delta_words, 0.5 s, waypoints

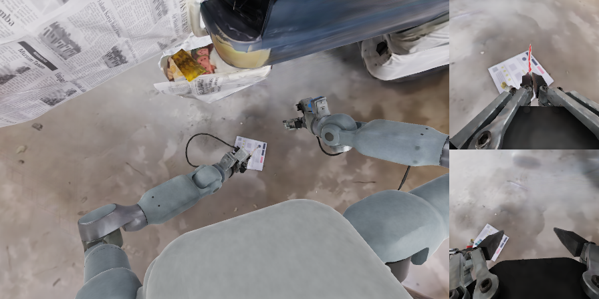R 272 994 382, -17 87 47, 94 0 35, 101. L 105 1130 259, 55 71 44, 69 -9 -72, 6. Camera 1191, 0 97 25, 100 0 0

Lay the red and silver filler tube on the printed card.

R tipaway 0 L right 3 down 10 away 12 tipaway 2 cw 4 tipleft 5 close 5
